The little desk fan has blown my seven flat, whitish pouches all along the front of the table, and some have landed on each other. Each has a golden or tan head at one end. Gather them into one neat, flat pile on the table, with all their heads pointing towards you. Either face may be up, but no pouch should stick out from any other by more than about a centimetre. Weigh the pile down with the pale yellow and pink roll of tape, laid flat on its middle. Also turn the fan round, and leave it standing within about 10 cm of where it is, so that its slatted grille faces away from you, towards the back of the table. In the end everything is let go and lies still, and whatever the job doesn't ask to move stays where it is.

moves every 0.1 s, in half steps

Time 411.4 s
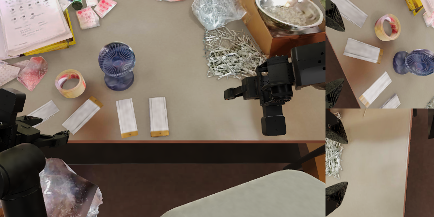C563 R565676350497594534400500491077e628591279 L423675325525578557592500460092e440654224

L503494510e497498510
hold
hold
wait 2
L508504505498502500500e499498506
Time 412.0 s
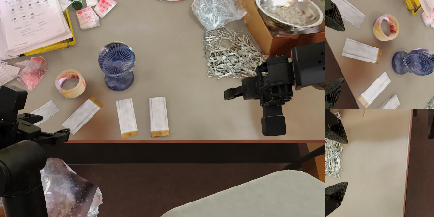C563 R565676350497594534400500491077e628591279 L424674326525579557592500460092e440653226

L528510521496508498500e498496520
L556520540492514497500e496490540
L577528554486520497500e494482560
L591534559482526498500e495474574
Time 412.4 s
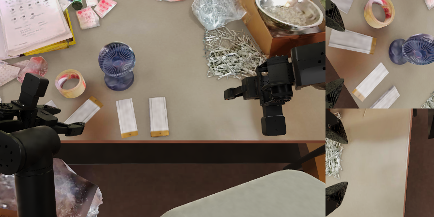C563 R565676350497594534400500491077e628591279 L436679334533582547586494450092e439651234

L591538557478528504500e494466582
L580542548475528510500e493458586
L559542538472524515500e491450586
L527540529472518523500e492442582
